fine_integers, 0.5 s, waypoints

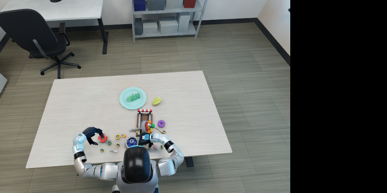R 199 -53 45, -57 -6 -82, 1 100 -8, 34, tips -55 61 113, -52 101 120, -62 49 36. L 240 262 147, -34 -47 -81, 82 -57 -1, 45, tips 4 54 125, 4 109 132, 42 42 54. Camera -154 -32 1215, 56 -3 -83, -7 -100 -1
19870,-5320,4459,-524,-25300,1008,3367,-5527,6078,11275,-5195,10140,11998,-6196,4883,3586,23992,26152,14702,24366,12825,-7950,4538,404,5386,12466,445,10855,13168,4181,4182,5409

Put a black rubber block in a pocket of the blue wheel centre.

18888,-5708,1599,-747,-25255,1026,3958,-5513,6162,11270,-5169,10055,11989,-6196,4883,3586,23987,26151,14691,24368,12825,-7955,5125,402,5392,12466,444,10851,13167,4181,4182,5408
